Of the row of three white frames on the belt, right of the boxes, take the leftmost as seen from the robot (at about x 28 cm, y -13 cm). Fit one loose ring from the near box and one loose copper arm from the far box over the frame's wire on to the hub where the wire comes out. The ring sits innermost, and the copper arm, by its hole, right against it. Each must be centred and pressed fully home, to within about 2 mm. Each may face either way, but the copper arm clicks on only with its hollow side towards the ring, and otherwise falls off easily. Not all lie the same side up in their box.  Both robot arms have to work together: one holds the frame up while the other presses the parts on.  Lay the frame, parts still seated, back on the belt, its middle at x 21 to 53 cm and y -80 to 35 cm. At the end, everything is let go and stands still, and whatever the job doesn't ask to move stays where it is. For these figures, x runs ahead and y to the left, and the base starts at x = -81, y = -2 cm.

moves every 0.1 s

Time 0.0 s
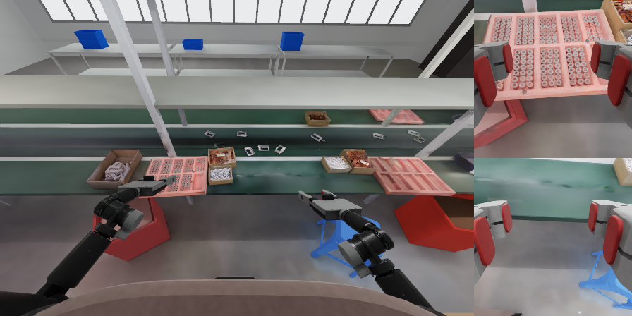C546 R600689363501567574600497502105e603625227 L393687386498567575600503500105e390623249 E500547

R498501500 L505501497500501500500
R494504498500500500500 L509500495501502499500
R493504498 L508500494
R493505498501500500500e512499499 L508500494501502499500
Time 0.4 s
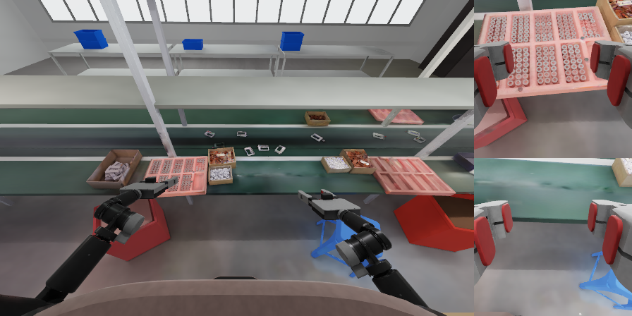C546 R599689364502566575600497500106e602625226 L396688384501566575600503497106e390624246 E500547

R493505498e514499498 L510501494501503499500
R493506496500500499500 L510501493501503499500
R492505498 L510500493501502499500
R492506498e499500499 L510501493501502499500
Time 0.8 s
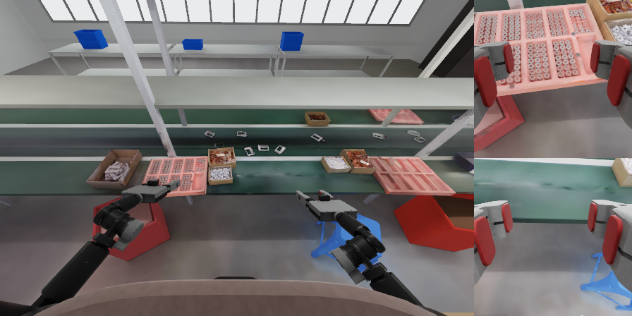C546 R596690363503565576600497499106e602625225 L401689380504566575600502492106e390624243 E500547

R493505498500500501500e500500498 L510501493501503499500
R494504498 L508500494
R494505497500501500500 L508500494501502500500
R493505497 L509500493501503499500
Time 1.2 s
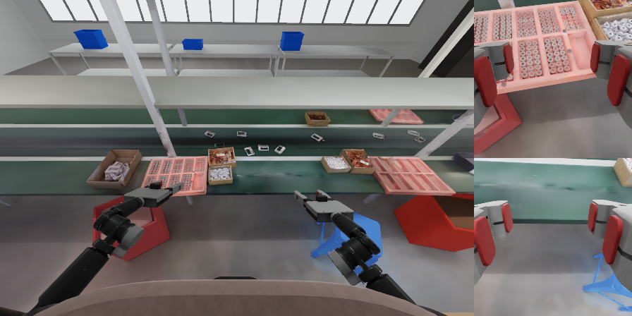C546 R594691363503564577600497498106e600625225 L405690377508565575599502488106e390625239 E500547

R492506497501500500500 L510501493501502499500
R492505498 L510501494501502500500
R493507497500500501500 L511501493501503499500
R493505498 L510500493501502499500
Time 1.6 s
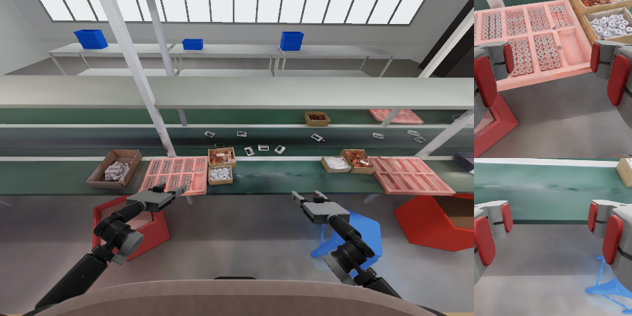C546 R591692363503563578600498498106e597626223 L410691374511564576599502483106e390625236 E500547

R493505497500501500500 L510501493501502499500
R494504498 L507500495
R493505498 L506500495501502499500
R493505498500500500500 L509500494501503499500
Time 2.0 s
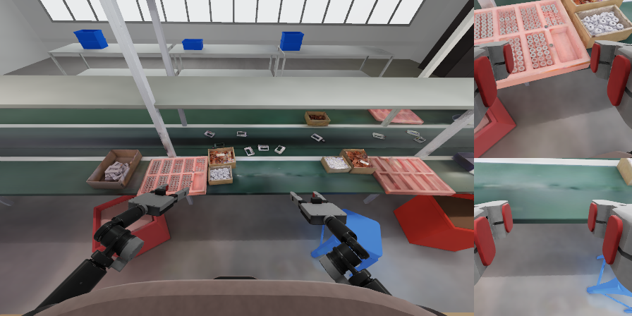C546 R589693363504562578600498497106e593625223 L415692371515564576598502479106e390625233 E500547

R492505498501501500500 L510501493
R493505497 L510500493501502499500
R493505497e495499498 L510500493501503499500
R492505498501500501500 L509501493501503499500
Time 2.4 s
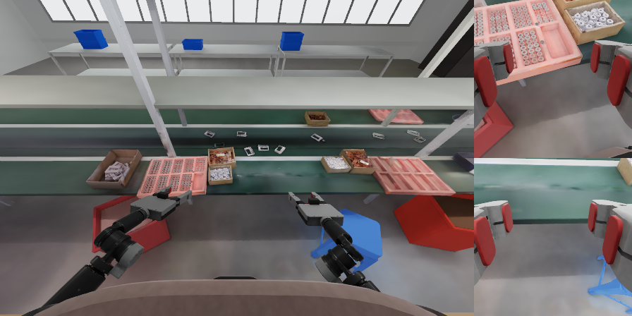C546 R586694363505561579600498496106e589625222 L419693368519563575597501475106e389625230 E500547

R492505498 L510501493
R495506497 L507500495501501500500
R495504498500501500500 L507499496501502500500
R493504498 L509500494501503499500
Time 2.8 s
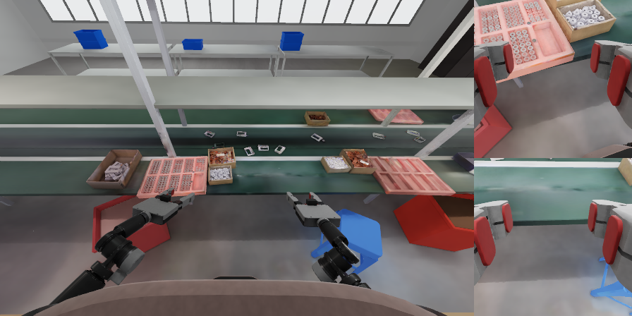C546 R584695363505560580600498494106e585624221 L424694365521562575596502471106e390625228 E500547

R492505498 L510500493
R493505498501500500500 L509501493501502499500
R493505498 L510500494501503499500
R493506497500501500500e503501500 L509500493500503499500
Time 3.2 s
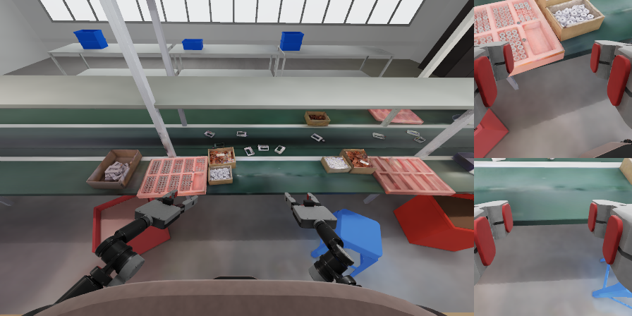C546 R582696363506559581600499493106e582624221 L428695362525562575594501467106e389625225 E500547

R493505498e506502501 L510501493501502499500
R494504498 L507500496
R495504498500500500500 L507500496500502499500
R493504498 L509500494501503499500
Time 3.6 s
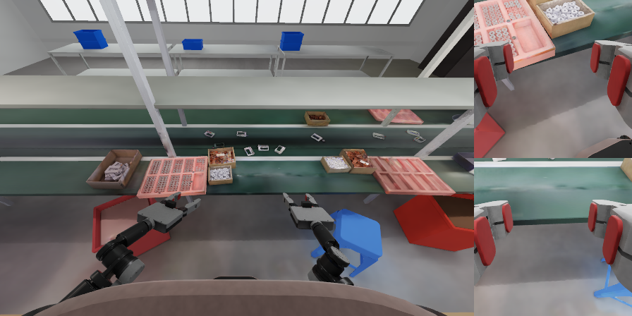C546 R579697363507558581600499493106e582624221 L433696359528561574593501463106e389625224 E500547

R492505498501500500500e504501501 L509500493501502499500
R493505498e507502502 L509500493501502499500
R493505498500500500500 L510500494501503500500
R493504499 L510500494501502500500
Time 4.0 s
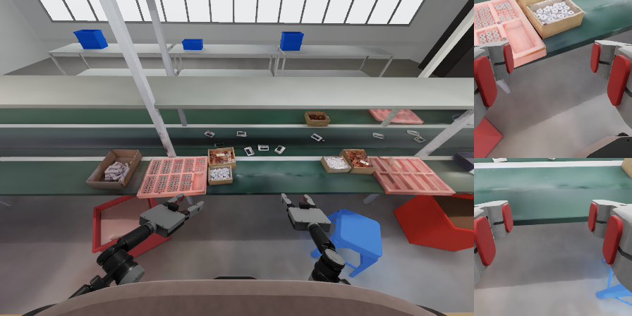C546 R577698362507557582600499491106e583624222 L437696355532560574591502459106e389625222 E500547

R493505498501501500500 L510500494501502499500
R495504498e508502503 L507500495
R495504498e510502503 L507499496501502499500
R493504499 L509500495501503499500
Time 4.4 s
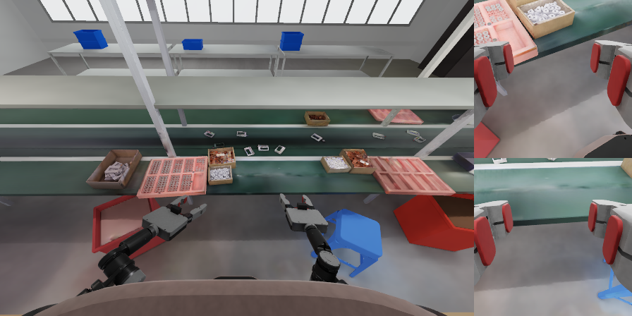C546 R575699362509556583599500490106e585625223 L442697353535559573590502456106e389625220 E500547

R493504498501500500500 L509501493
R493504498 L509500493501502499500
R493505498 L510500494501503499500
R493504498500501500500 L509501494500502499500
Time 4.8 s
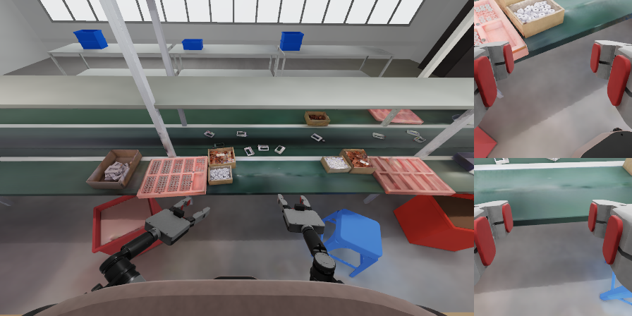C546 R573700362509555583599500489106e585625224 L447698349538558572588502452106e389625219 E500547

R493504498 L509500494501502499500
R494504499e506502505 L507500496
R495504499501500500500e507502505 L506500495500502499500
R493504498 L509500494500503499500
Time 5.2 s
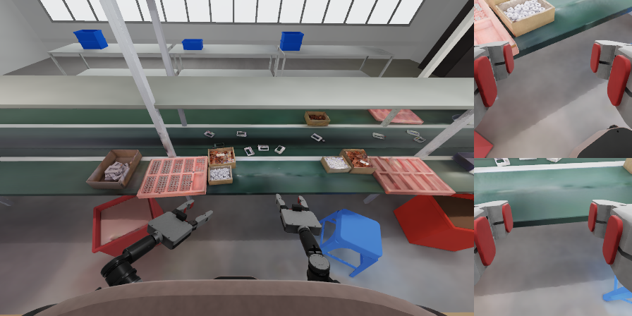C546 R570701362510553584599501488106e586625226 L451699346541558570586501448106e389624218 E500547

R494505498500500500500 L510500494501502500500
R493504498501501500500 L509499495501502499500
R493504498 L509500494501502499500
R493505498 L509501494501502499500
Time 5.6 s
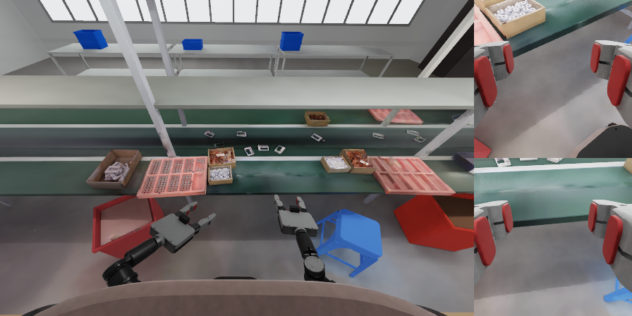C546 R568702362511552585599500487106e586625228 L455700343544557569583502445106e389624217 E500547

R493504498500500500500 L510501494501502499500
R495503498 L506500496
R495504498500501500500 L507500496500502499500
R494504499 L509500495500503499500e496500501
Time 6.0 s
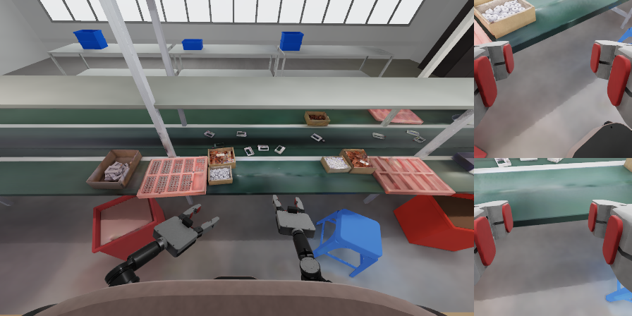C546 R566703362512552585599501486106e585625230 L460702340547557567581502441106e389624216 E500547

R493504499501500500500e503501509 L509500494501502499500
R493504498e504501509 L510499494501502499500
R492504498501500500500 L509501493500502500500
R494505498 L509500494501502499500
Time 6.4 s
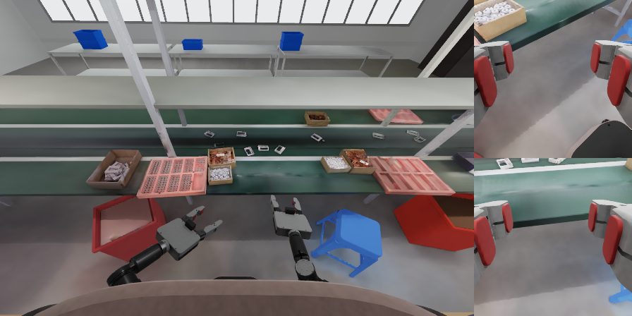C546 R564704362512550586599502485106e585625233 L465702337550556566578503438106e390624216 E500547

R494505499 L509501494501502499500
R495503499 L506500496
R495503498501501500500 L506499497500502499500
R494504498 L508500496e496500502
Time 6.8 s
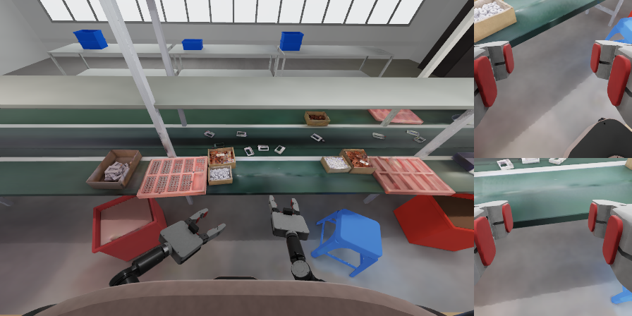C546 R561705362513549586599502484106e584625235 L469703333553555564576502435106e390624216 E500547

R494504498 L507500496501502499500
R495503498 L506500496
R496503498 L505500497501501500500
R496503499501500500500 L505499498
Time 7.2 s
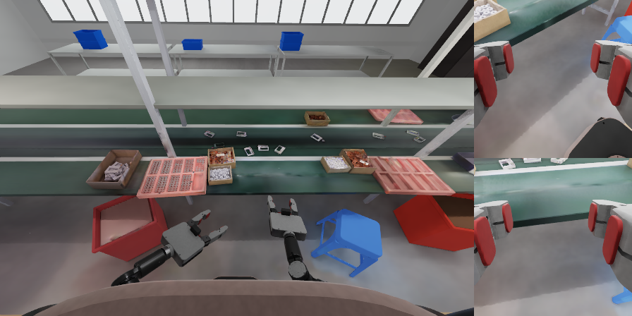C546 R560706362513548587599503484106e583625237 L472704331555555563574503433106e390624216 E500547

R496503498e500499509 L505499497500501499500
R496504498 L504499498
R497503499 L503499499501501499500
R498503498 L502499499
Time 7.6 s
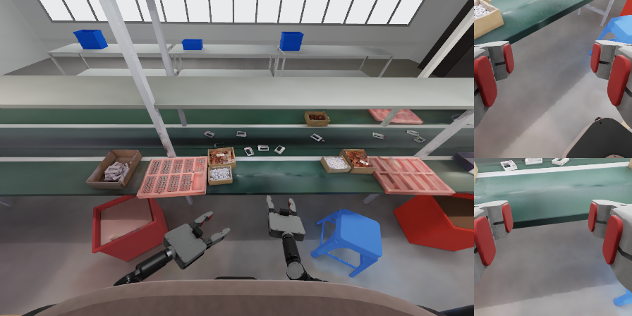C546 R558706362513547587599503484106e582625240 L475704329557554562572503431106e391624216 E500547

R498503498500501500500 L501499500
R498503498 L501499500500500500500
R497502498 L501499500
R498502499 L501498500500501499500
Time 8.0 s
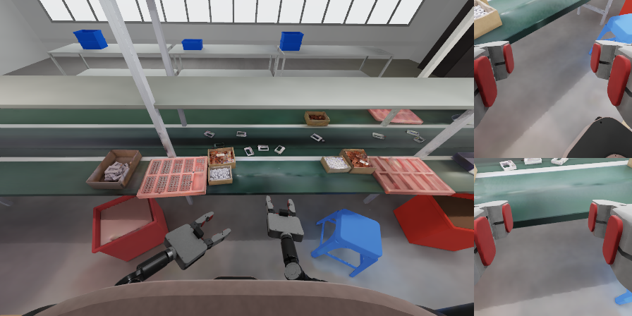C546 R557707362514547587598503483106e581624241 L476705329557554561572503430106e391624216 E500547

R499502499 L501498500
R499502498 L501498501
R499503498 L500498501
R499503498e501499507 L500498501
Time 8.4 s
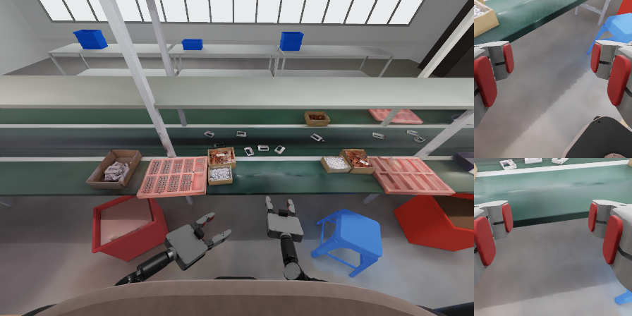C546 R557707362514547587598503483106e581624242 L477705328558554561571503430106e390624216 E500547

R498501499e501499507 L501498501
R497500500 L500498501501500499500
R499501500 L500498501
L500499501
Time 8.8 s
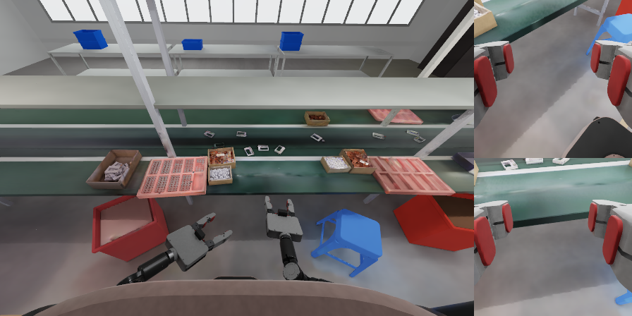C546 R556707362514547587599503483106e582624243 L478705327559553561570503429106e391624216 E500547

R499501499501501500500 L500498501
R499501499 L500498501500500500500
R497501500 L500498501
L500498501
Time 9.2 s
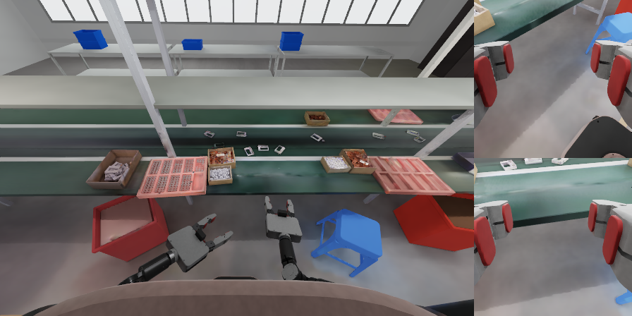C546 R556707361514547587598503482106e581624244 L478705327559554560570503429106e391624216 E500547

L500498501
L499498502
L498498502
L498498502
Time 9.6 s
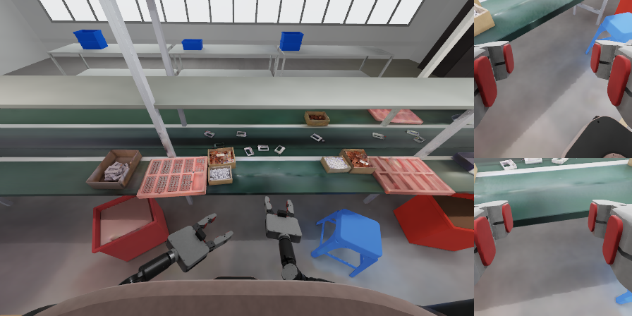C546 R556708361514547587598503482106e580623244 L479705327559554560570504429106e392624216 E500547

L499498502
L499499502
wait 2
B504497502
B509495505
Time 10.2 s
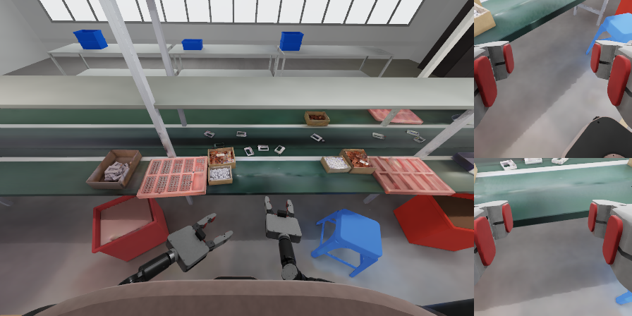C546 R556708362514547587598503482106e580623245 L478705327559554561570503429106e392624216 E500547

B513492507
B516490509
B517489510
B516489510
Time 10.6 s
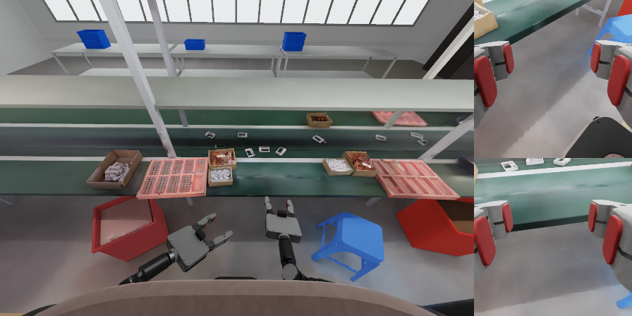C547 R561708359515547587598503482106e585624242 L483706325559553561570503429106e397625214 E500547

B516489510
B516490510
B517490511
B517490511
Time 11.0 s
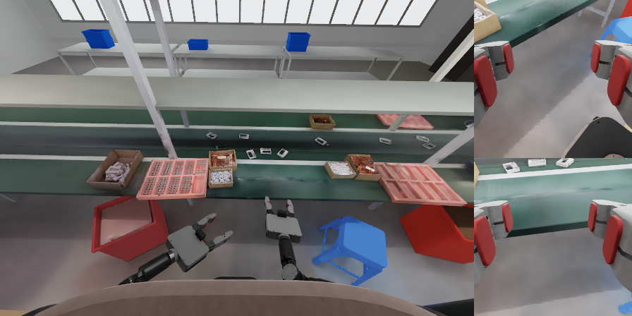C547 R558707360514547587598503482106e583622243 L481704325559553561571503429106e394623213 E500547

B517489511
B517489510
B517489510
B517489510
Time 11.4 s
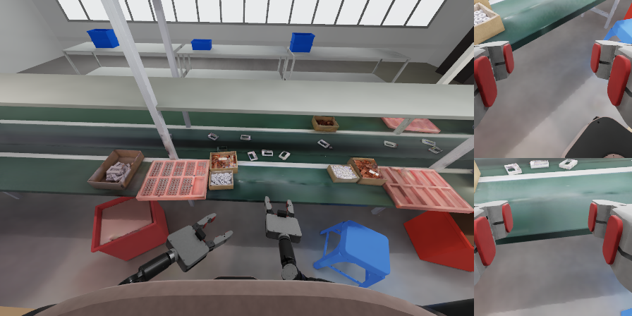C546 R559706360514547587598503483106e584621243 L482703325558553561571503429106e396622213 E500547

B516489510
B516489511
B516489511
B516490511
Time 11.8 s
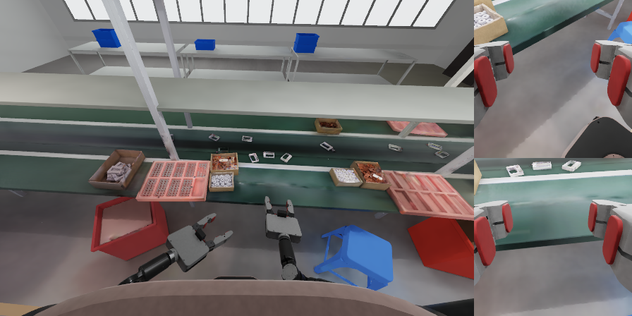C547 R561709361513547587599503483106e586625244 L483706325558553561571503430106e398626213 E500547

B517490510
B517490510
B517489510
B517489510
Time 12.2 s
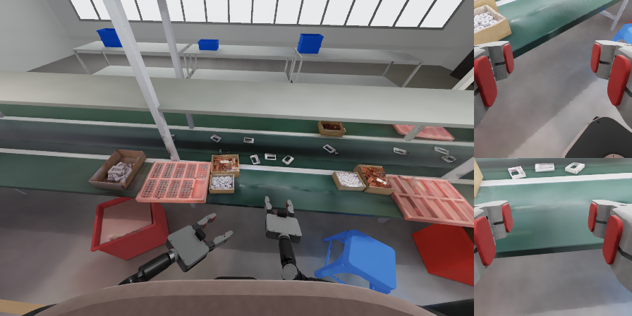C546 R560707362513547587599503483106e586623246 L483705327558553562571503430106e398624214 E500547

B516489510
B516489511
B516489511
B517489511
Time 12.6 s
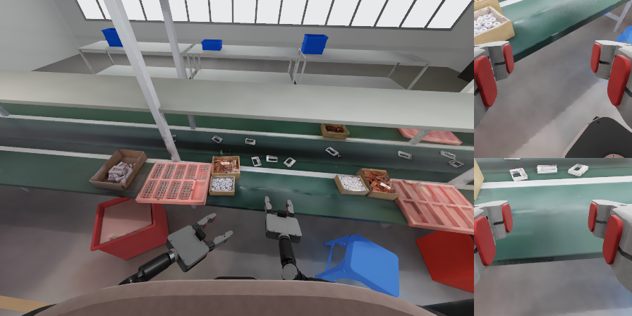C547 R560707361514547587598503483106e586623245 L483705326558553561571503430106e397624214 E500547

B517489510
B517489510
B517489511
B516490511
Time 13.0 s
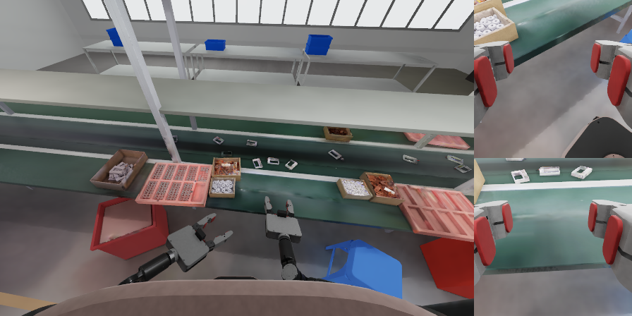C546 R559708360514547587598503482106e584624243 L482706326559553561570503429106e395625214 E500547

B516490510
B516490510
B516489510
B517489511
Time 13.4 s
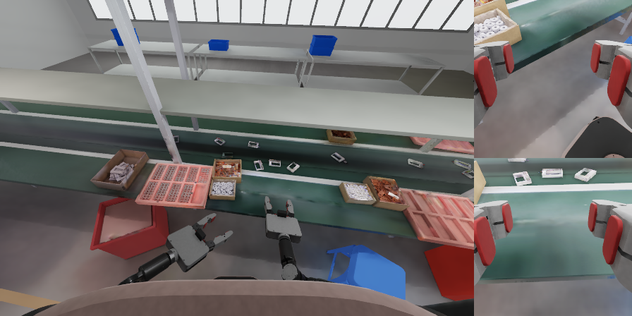C547 R561709363514547587598503482106e586624246 L484706328559553561570503429106e397625217 E500547

B517489511
B517489510
B517489510
B516489510
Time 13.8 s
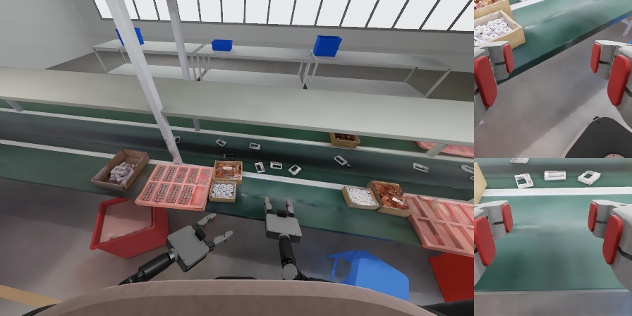C548 R559709359515547587598503482106e583625242 L481706324559553561570503429106e394626213 E500547

B516489511
B516489511
B516489511
B517489511
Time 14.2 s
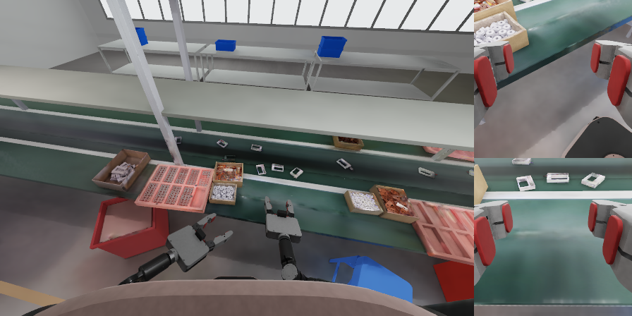C547 R559703359514547587598503483106e585619242 L482701324558553561571503430106e396620212 E500547

B517489510
B517489510
B517489510
B516489510
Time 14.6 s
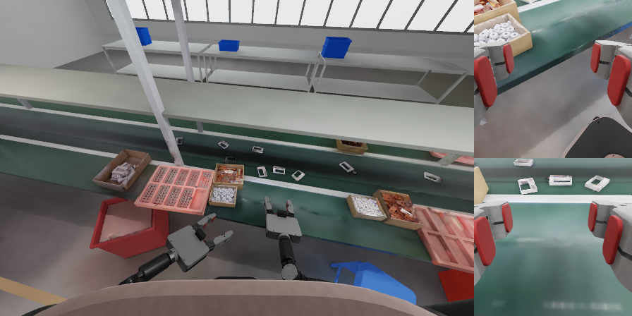C547 R560706362514547587598503482106e585622245 L483704327558553561571503429106e397623215 E500547

B516489511
B516489511
B516490511
B516490510
